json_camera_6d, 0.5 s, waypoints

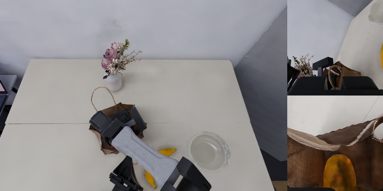R -120 149 728, 11 -5 99, 51 86 -2, 72. L -55 220 565, 49 -74 45, 38 65 66, 2. Camera 751, 0 -47 -88
{"right": {"position": [-0.120, 0.149, 0.728], "rotation": [0.855, -0.506, -0.117, 0.507, 0.862, -0.017], "gripper": 0.072}, "left": {"position": [-0.055, 0.220, 0.565], "rotation": [0.785, 0.155, -0.600, 0.376, 0.651, 0.660], "gripper": 0.002}}

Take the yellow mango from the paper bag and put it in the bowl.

{"right": {"position": [-0.104, 0.168, 0.754], "rotation": [0.840, -0.531, -0.108, 0.524, 0.847, -0.084], "gripper": 0.013}, "left": {"position": [-0.054, 0.219, 0.564], "rotation": [0.793, 0.150, -0.591, 0.376, 0.643, 0.667], "gripper": 0.000}}
